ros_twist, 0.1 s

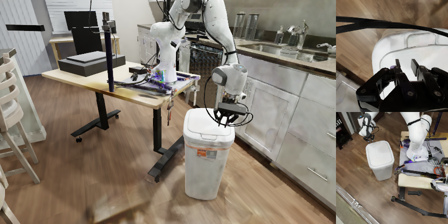R 493 -221 -267, -12 4 -99, -95 -28 10, 30. Camera 689 -1147 314, -45 75 -49, 86 52 0

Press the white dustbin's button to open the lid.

twist: {linear: {x: -0.085, y: -0.092, z: 0.000}, angular: {x: 0.14, y: 0.08, z: 0.16}}
gripper: {position: 0.029}
